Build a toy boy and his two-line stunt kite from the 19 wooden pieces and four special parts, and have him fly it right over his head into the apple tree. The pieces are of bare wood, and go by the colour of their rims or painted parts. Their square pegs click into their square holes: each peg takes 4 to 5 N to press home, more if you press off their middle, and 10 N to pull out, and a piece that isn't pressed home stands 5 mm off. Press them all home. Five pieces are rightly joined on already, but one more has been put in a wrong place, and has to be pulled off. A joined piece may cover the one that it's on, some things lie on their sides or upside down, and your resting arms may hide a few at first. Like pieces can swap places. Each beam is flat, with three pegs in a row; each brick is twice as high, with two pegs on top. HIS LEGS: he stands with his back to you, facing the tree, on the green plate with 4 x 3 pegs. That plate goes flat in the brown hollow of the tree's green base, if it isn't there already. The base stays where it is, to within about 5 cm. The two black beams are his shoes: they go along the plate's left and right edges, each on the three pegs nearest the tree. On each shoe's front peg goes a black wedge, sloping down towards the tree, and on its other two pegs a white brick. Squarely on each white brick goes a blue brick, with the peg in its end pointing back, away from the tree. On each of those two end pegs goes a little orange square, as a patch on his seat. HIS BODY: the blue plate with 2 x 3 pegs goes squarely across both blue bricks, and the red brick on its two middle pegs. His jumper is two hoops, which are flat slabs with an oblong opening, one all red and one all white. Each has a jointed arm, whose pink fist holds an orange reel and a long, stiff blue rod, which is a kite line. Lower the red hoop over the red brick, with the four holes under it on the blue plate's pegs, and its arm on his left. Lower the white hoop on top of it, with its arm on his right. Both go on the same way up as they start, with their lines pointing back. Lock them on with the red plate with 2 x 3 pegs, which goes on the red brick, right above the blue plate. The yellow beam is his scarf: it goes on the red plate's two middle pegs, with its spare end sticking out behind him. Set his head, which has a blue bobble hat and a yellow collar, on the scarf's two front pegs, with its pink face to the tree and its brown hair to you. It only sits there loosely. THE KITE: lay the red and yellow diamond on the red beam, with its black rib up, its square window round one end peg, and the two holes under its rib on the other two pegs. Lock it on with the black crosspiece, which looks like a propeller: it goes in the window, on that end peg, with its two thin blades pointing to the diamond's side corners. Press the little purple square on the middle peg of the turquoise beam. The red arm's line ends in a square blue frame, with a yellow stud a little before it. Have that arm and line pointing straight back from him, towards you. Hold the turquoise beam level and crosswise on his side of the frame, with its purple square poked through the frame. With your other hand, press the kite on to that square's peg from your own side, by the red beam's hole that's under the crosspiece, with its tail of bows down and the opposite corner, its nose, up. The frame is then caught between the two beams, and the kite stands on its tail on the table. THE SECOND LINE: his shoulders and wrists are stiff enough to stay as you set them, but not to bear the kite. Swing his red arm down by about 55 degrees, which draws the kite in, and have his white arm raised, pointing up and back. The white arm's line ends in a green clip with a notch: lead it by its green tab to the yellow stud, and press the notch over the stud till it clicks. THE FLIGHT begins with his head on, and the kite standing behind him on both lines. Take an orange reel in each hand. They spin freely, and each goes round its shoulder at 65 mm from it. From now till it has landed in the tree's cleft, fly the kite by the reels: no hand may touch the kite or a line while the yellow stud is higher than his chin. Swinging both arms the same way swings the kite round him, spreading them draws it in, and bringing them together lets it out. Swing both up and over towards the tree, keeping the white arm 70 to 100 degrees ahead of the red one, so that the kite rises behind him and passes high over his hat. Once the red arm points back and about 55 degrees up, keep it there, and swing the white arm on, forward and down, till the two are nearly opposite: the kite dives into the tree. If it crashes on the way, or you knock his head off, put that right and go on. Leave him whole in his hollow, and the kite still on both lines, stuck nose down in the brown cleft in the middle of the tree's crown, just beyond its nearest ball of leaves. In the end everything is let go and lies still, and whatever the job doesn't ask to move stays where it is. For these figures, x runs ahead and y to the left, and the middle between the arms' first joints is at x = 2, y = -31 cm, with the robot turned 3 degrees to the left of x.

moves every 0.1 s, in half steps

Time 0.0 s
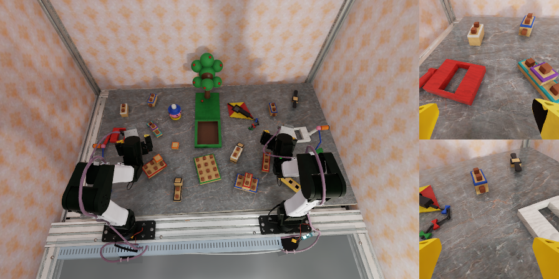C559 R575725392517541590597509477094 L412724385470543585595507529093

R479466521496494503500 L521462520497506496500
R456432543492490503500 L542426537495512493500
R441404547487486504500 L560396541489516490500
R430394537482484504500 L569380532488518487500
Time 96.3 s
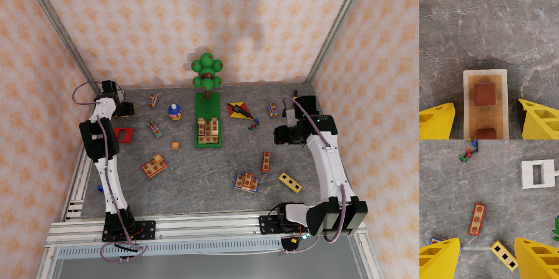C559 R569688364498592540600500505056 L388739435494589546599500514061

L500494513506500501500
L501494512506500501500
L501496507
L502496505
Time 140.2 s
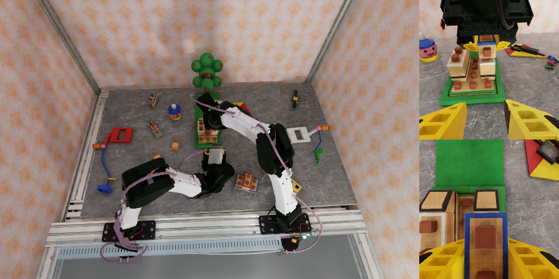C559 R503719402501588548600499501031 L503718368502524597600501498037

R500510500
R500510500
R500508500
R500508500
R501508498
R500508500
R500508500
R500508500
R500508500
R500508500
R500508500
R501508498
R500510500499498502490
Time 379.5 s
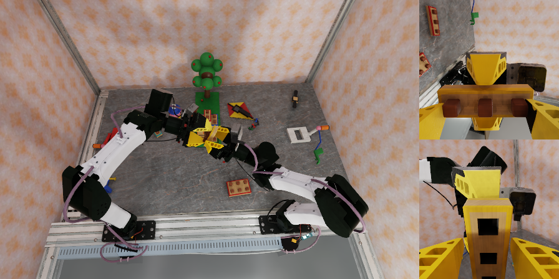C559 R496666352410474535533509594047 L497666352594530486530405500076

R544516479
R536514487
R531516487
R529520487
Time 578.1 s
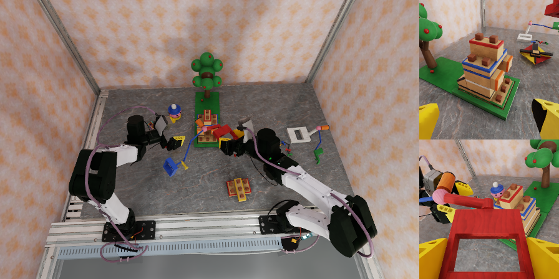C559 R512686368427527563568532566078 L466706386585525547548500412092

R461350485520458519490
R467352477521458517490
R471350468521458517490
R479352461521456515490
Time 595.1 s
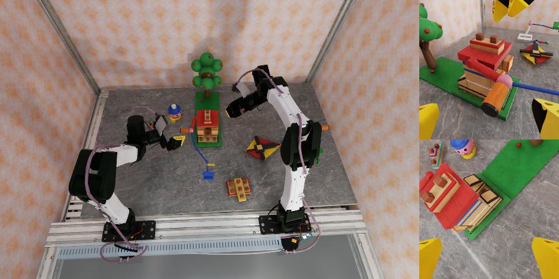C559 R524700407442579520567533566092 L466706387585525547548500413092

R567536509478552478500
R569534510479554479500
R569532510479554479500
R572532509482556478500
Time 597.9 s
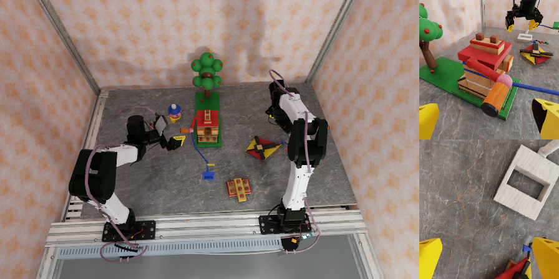C559 R583722404535592515552495415092 L466706387585525547548500413092

R586498480514556462500
R585496478517554462500
R583494477517552462500
R580494479517548462500
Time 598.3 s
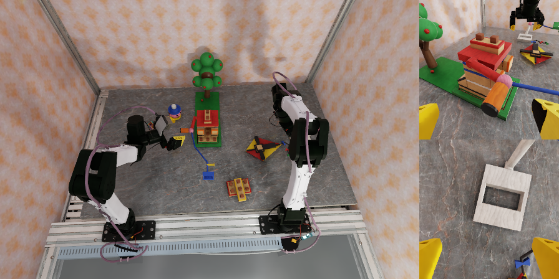C559 R591722401548587511530495405092 L466706387585525547548500413092

R573492483516544463500
R563492486514534467500
R551502487508524470500
R543506490505518476500
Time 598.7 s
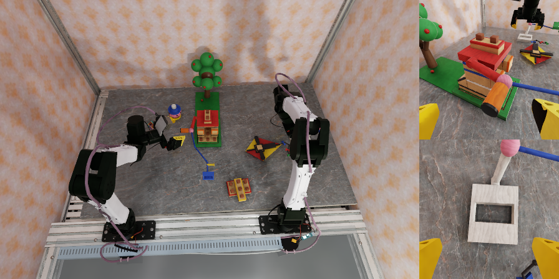C559 R597723400556583509516499401092 L466706387585525547548500413092

R539508493504512479500
R538510492503510481500
R538510492501510480500
R537510494501508480500
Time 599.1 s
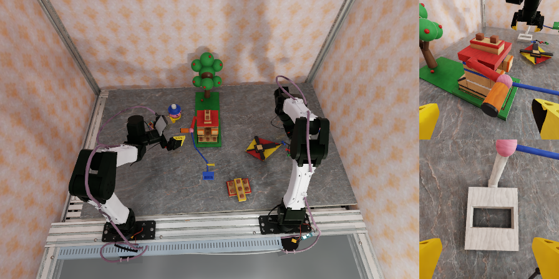C559 R598725400557582508514500401092 L466706387585525547548500413092

R532504494501508480500
R530500493500508482500
R528494494500506482500
R526494493500506482500
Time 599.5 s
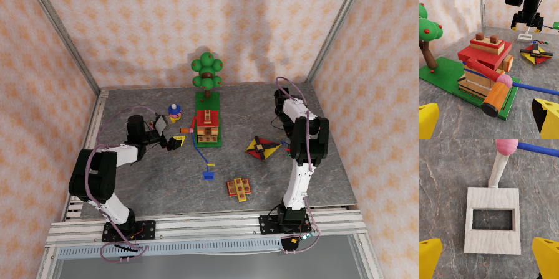C559 R599726400557581508513501401092 L466706387585525547548500413092

R526494493500506482500
R527494491500506482500
R527494491499506484500
R527494491499506484500
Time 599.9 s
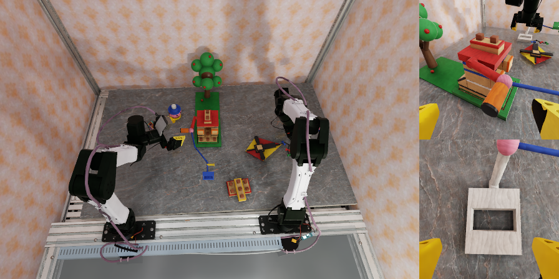C559 R599726400558581508513501401092 L466706387585525547548500413092

R527492491499506484500
R525492490499506484500
R524492492499506484500
R524492492499506484500
R524492492499506484500
R524492492499506484500
R524492492499506484500
R522494491499504484500
R520496492497504487500
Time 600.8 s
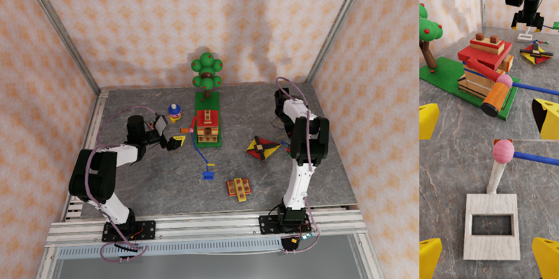C559 R601726400561579508511501401092 L466706387585525547548500413092

R513498496498502490500
R510496498499502493500
R507496499
R505496498
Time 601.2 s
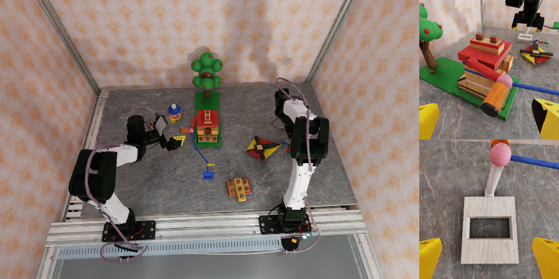C559 R602726399562578507511500401092 L466706387585525547548500413092

R505496498
R510504498
R513512497
R514518498
R513516497
R511514501
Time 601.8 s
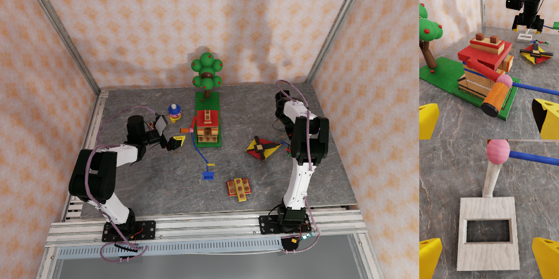C559 R603728399562578506509500400092 L466706387585525547548500413092

R511512501
R511514501
R513516500
R511512501
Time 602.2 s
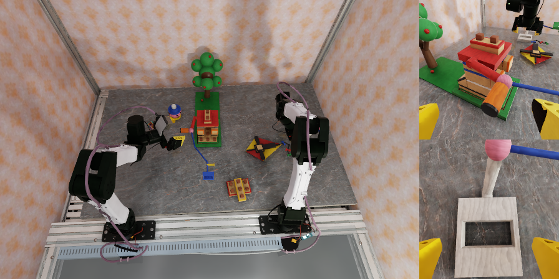C559 R604731399562578506509501400092 L466706387585525547548500413092

R509506500
R506502501
R504500500
R505500498
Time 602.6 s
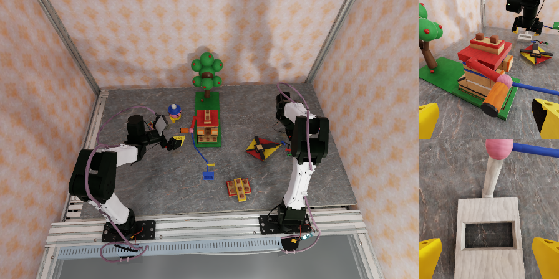C559 R604731399562578507509501400092 L466706387585525547548500413092

R505500498
R505500498
R505498498
R505498498
R505500498
R505498498
R505498498
R505498498
R505498498
R505498498
R504500497
R504500497
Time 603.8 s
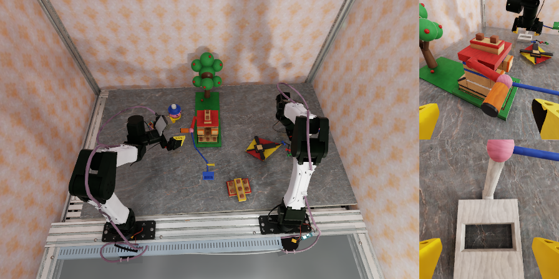C559 R604731399563577507510500400092 L466706387585525547548500413092

hold
hold
hold
R504510500
R508518502
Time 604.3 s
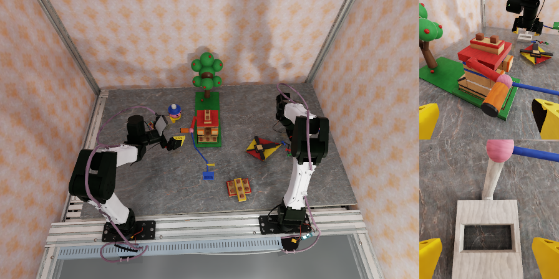C559 R605731399564577507510500401092 L466706387585525547548500413092

R508522502
R505518503
R504514504
R504512504
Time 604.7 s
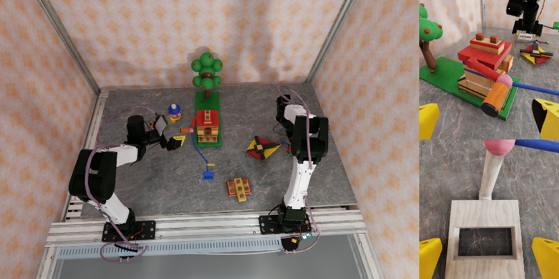C559 R606735399564577506510499401092 L466706387585525547548500413092

R505516503
R507518504
R505516503
R503510504
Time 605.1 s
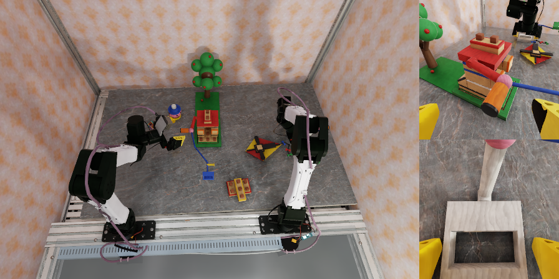C559 R607737399564577505510499401092 L466706387585525547548500413092

R500504504
R498502504
hold
hold
hold
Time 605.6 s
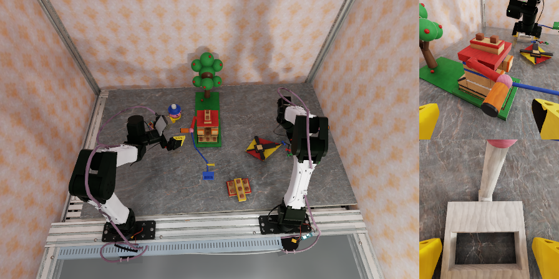C559 R607737399564577506510499401092 L466706387585525547548500413092

R499502502500500500460
R499502502500500500460
R499502502500500500460
R499502502500500500460
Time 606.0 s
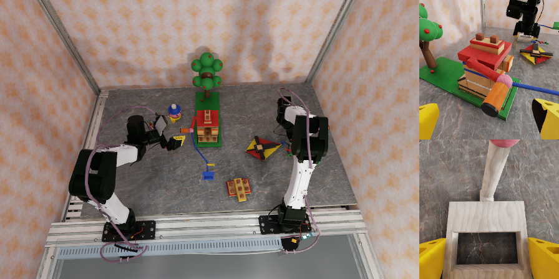C559 R607737399564577506510500401078 L466706387585525547548500413092

R497502501500500500460
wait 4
R496472507504498500490 L485490495493496501500
R494442513507498499490 L470482488486490502500
R493420519512496499490 L462474483481488502500
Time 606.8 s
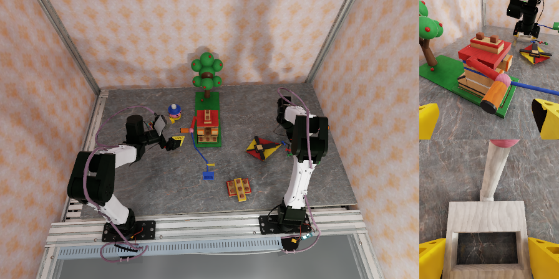C559 R607737399564577506510500401078 L465705385584526548550498413092

R478396527511490501490 L453478477476486504500
R464378531513484502490 L453498470467484504500
R454372530513480502490 L457510470462484504500
R442368527514476503490 L460514464461484503500
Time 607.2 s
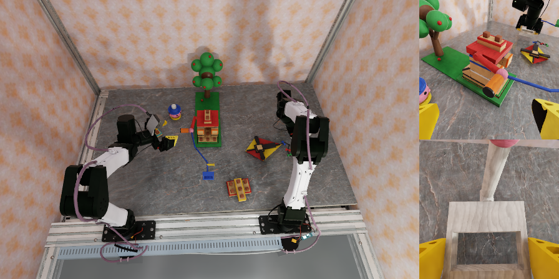C559 R604728403564576511515502401078 L458701382580532550556489418092

R436370522512474504490 L460514460459484502500
R436374517511476505490 L459512457459484502500
R436374513510474507490 L460510451459484502500
R434372507510474507490 L462510445457484501500
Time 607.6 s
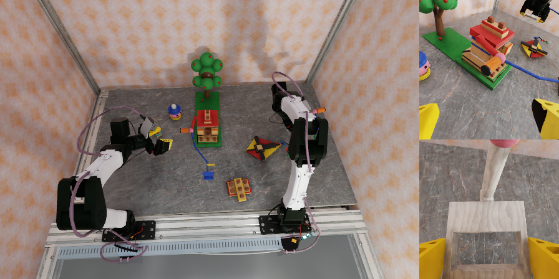C559 R597718407562576518525503403078 L453702376577540550561479424092

R435374501510474507490 L465508445460486500500
R433370496512472508490 L467504441460484500500
R431370490512472508490 L469502437460484500500
R435372488512472508490 L471500437460486500500
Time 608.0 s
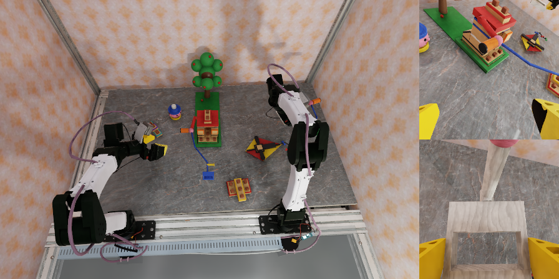C559 R588705408558577527537505407078 L447703367572550548567466434092

R431372486512472508490 L469496446463482502500
R431374481512470508490 L464496455465480503500
R433380478512472508490 L463496462469478505500
R423398484510468507490 L454492475473474509500
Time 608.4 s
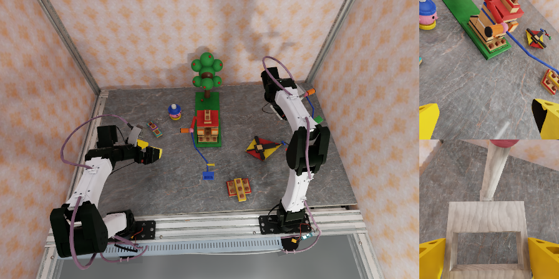C559 R579694408553577536548507413078 L442702361567558547573459446092

R412416492507462508490 L445488486476468513500
R418432495507466508490 L450488493480472513500
R413442499504464509490 L448486492482470513500
R409448504504464509490 L447488489482470513500
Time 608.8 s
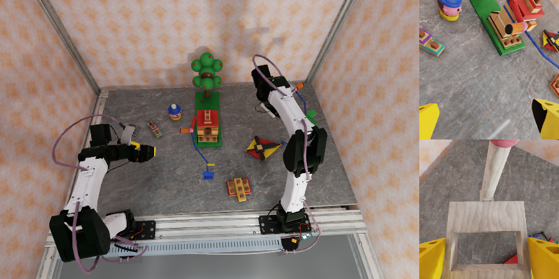C559 R568691408548578541560506420078 L436701361557564551582461457092

R409454508505464507490 L445486490484470514500
R401464506505462507490 L441482488483468516500
R398472507503460508490 L439482483483468516500
R402472509503462508490 L442482482483468516500
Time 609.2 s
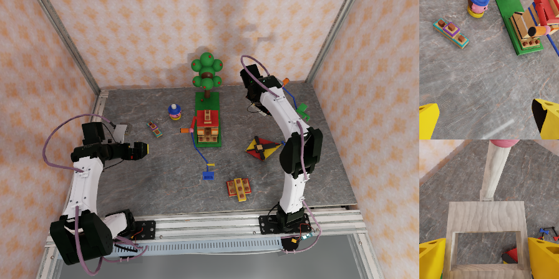C559 R554689409539578548574505433078 L426698360542572555591467474092

R396468511504460509490 L443482476483468516500
R394464507506460510490 L442482473483466516500
R395464504506462510490 L443482471484468514500
R392462502508460511490 L442480469484466514500
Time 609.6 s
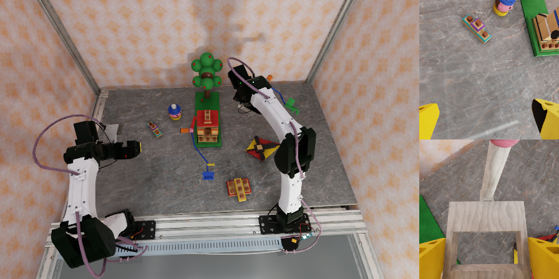C559 R541688409530579553584504446078 L418696358528578556596473489092

R391464499509460509490 L442478464484466514500
R394464498508462511490 L444478463484468514500
R389460498510462512490 L444476459484466514500
R388458496512460513490 L446476455483466516500
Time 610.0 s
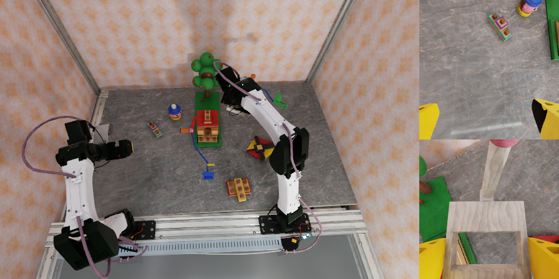C559 R527688408521580556592503462078 L410693355514582555598480505092

R392458493512460513490 L447478454484466514500
R389456489511460514490 L449480450481466515500
R385454488511460514490 L449484446479466514500
R386454486511460514490 L452486445479466514500
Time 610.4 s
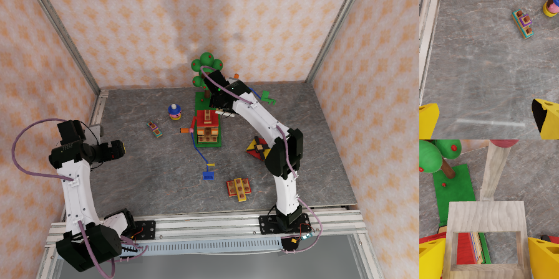C559 R514688405511580559598503478078 L402690349500586550597488521092

R385454479511460514490 L452484440478466513500
R387454475511460514490 L452482438478466513500
R390454474513460515490 L453482437479466514500
R390452470512460517490 L469488451484476510500
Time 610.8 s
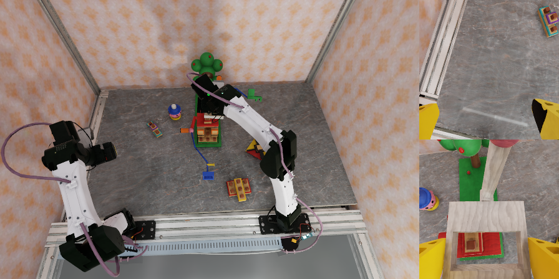C559 R500687400501580560600502495078 L396688343488589543594496535092

R389450467512460517490 L482494464488484505500
R389450467512460517490 L492494476492490503500
R389450463512460517490 L494492481495492502500
R389450458512460517490 L495492484495494502500
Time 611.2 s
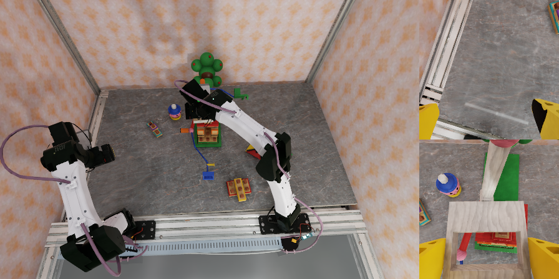C559 R488686394491579560599502512078 L395688341485591540593498538092

R393448455511460519490 L494490486496494503500
R392446453511460519490 L493490487496494503500
R393446449511460519490 L495490488496494503500
R395446450511462519490 L495490488496494503500
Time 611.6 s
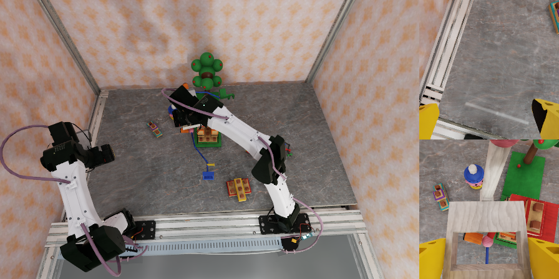C559 R475685387481579559596502529078 L395688341485591540593499538092

R396464453509462518490 L495492488497494501500
R394480456507464517490 L496492487497494501500
R402488463507468517490 L497492487497494501500
R403500465505470516490 L497492487497494501500
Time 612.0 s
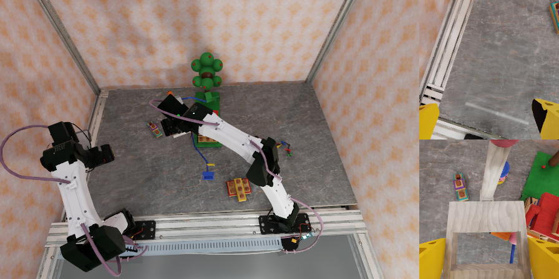C559 R464689381474579556591500542078 L395688341485591540592499538092

R404504468504472518490 L497492487497494501500
R403510470504472518490 L497492487
R402518467504472518490 L497492487
R401524462504470515490 L496492489
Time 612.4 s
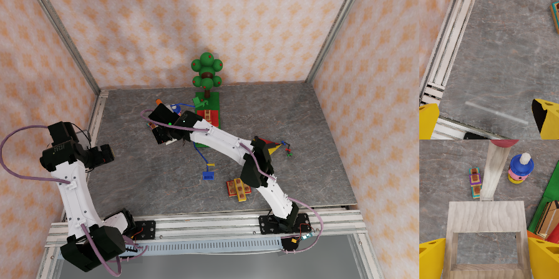C559 R456696378470579554587500550078 L395688340484591539592499539092

R404524459504472515490 L497496492
R405524457503472517490 L498498495
R406524455503472517490
R410522455503472517490
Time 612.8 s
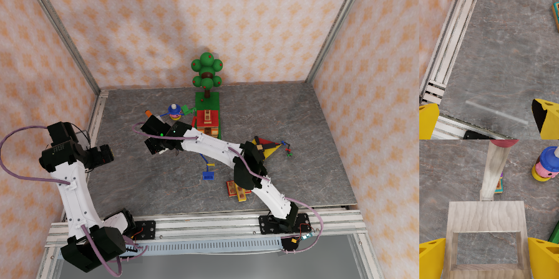C559 R445707372465580550581498559078 L395687339484591538592499540092

R410524453503472517490
R411528449503472517490
R412526447503472517490
R414528444501472516490
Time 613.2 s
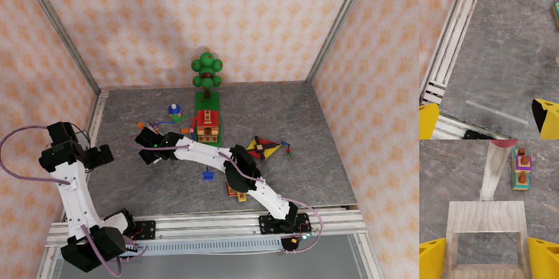C559 R437717367462580547575497567078 L394687339483591538591500540092

R415528442501472516490
R419526444501472516490
R423522444501474516490
R432516448500476518490
